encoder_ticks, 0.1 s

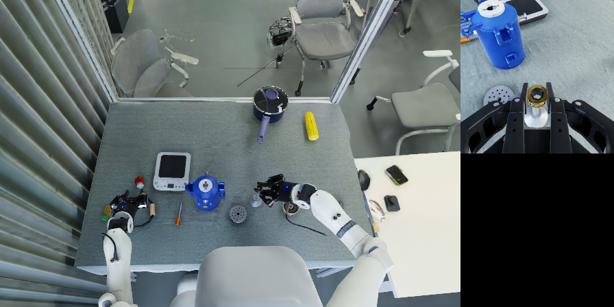R joints -41 -37 59 -79 39 -26 24, 470 -124 148, 40 69 -60, 86 -51 0, 26. L joints -8 17 6 -74 -68 -9 -32, 490 374 74, 82 0 -57, 0 100 0, 57. Camera 45 15 1211, 48 -3 -88, -3 -100 1
1580,1622,2720,1150,2495,1748,2323,26,1956,2237,2112,1207,1274,1944,1679,57

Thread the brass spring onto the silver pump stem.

1586,1631,2726,1169,2509,1743,2308,20,1956,2237,2112,1207,1274,1944,1679,56
